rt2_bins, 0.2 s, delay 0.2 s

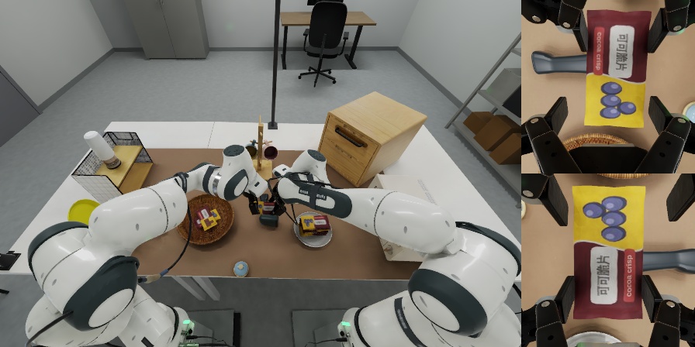R 413 -23 158, -3 41 -91, 100 3 -2, 66. L 419 43 167, 1 -20 -98, -100 -6 0, 87. Camera -81 17 964, 65 1 -76, 1 -100 -1

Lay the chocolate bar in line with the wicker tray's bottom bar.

0 128 128 128 128 128 128 179 128 128 127 129 129 128 0
